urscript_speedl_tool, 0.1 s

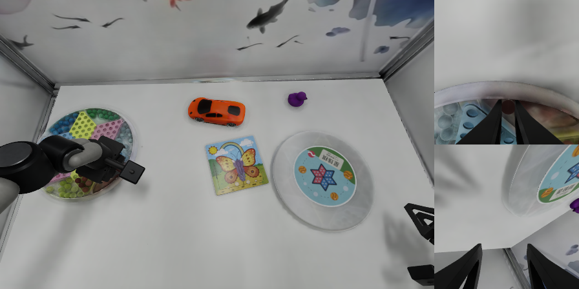R 455 466 33, -8 72 69, -80 -46 38, 44. L -264 531 152, 1 100 0, -39 0 -92, 12. Camera 551, 1 92 39, 100 -1 0

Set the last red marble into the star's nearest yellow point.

speedl(in_tool([0.000, 0.000, 0.000, 0.00, 0.00, 0.00]), a=5) # right
rq_move(127) # right
speedl(in_tool([-0.019, 0.025, -0.038, -0.06, -0.02, -0.03]), a=5) # left
rq_move(230) # left
